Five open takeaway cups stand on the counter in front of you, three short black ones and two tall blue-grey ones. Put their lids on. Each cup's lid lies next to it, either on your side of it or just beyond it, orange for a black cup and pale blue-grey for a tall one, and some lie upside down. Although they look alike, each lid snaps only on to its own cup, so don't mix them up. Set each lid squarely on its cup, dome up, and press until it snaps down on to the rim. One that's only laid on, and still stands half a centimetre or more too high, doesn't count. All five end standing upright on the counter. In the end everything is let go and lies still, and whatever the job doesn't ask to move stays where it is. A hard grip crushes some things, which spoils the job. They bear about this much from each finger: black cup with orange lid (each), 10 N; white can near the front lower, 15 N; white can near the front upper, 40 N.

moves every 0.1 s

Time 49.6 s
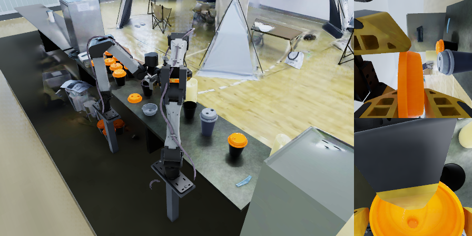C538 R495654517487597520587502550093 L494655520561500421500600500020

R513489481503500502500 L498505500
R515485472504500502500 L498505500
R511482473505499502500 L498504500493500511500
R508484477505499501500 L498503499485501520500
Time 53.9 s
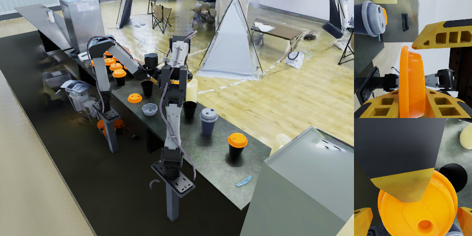C538 R495655516484596523587503550087 L495656520562501422502400500020

R501498505501501500495
R501497504501501500495
R500497504501500500495
R500496504501500500495
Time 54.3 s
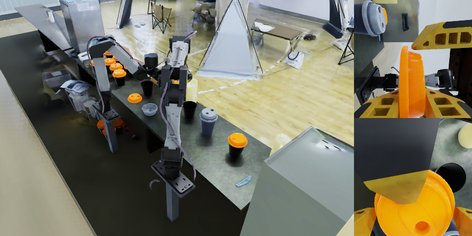C538 R496656517485596523587502549080 L495656520562501422502400500020

R499496503501500501495
R499497501501500501495
R499497501501500501495
R499497501501500501495
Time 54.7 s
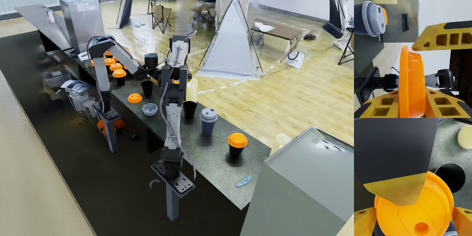C538 R496655517485596523587502549078 L495656520562501422502400500020

R499497501501500501508
R499498501
R499498501
R499498501
R499498501
R499498501
R499498501
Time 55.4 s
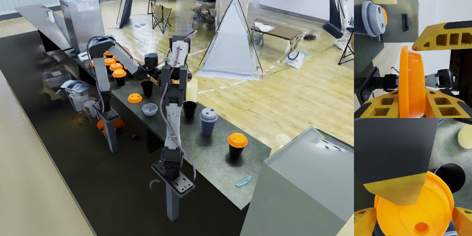C538 R496655517485596523587502549078 L495656520562501422502400500020

R499498501 L499499500500501500537
R499498501 L500500500500501500537
L500499500500501500519
R503504497 L500499500
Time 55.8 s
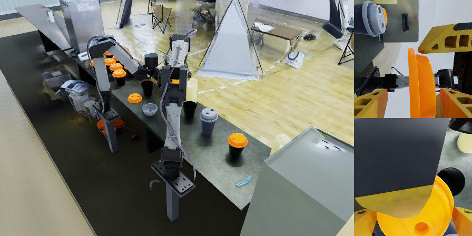C538 R495654518483595525587503549078 L495656520562501421502400500056

R503504497 L500499500
R503504497
R503504497
R503504497
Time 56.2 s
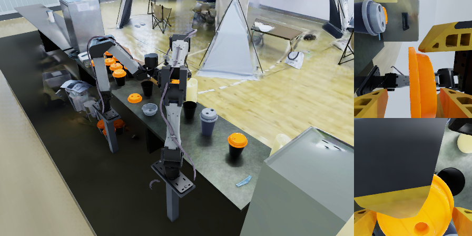C538 R495654518483595525587503549078 L494657520561501421502400500056

R510505489 L494498509
R517505481499502498500 L487499518
R522507489501511498500 L478499528
R525505500503520498500 L469498533
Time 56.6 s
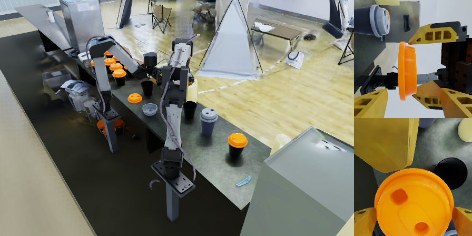C538 R499658516485596524590503544078 L492658527563501422503400501056

R525510511502529499500 L463495534
R527518514500535500500 L461495532501503498500
R529522517499539500500 L466496524500504499500
R529526517497541500500 L471497515500504499500
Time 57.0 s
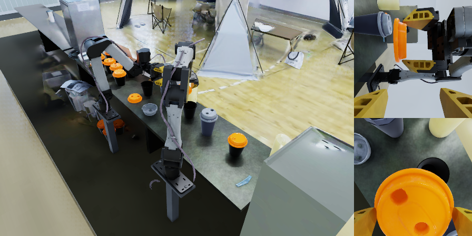C538 R507662522495595531599501513078 L483657539564500423501400500056

R526533515496538500500 L480498505500504500500
R524538512496533501500 L486498500500503501500
R518536505496523500500 L491497497
R512533500497515500500 L493496498
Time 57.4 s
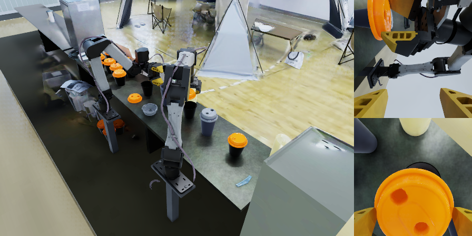C538 R512672527503595530599502484078 L480657540561501421503400501056

R507523498497508500500 L495496499
R505513497497504500500 L496497499
R504506498498503499500 L496498499
R504506499 L498501500
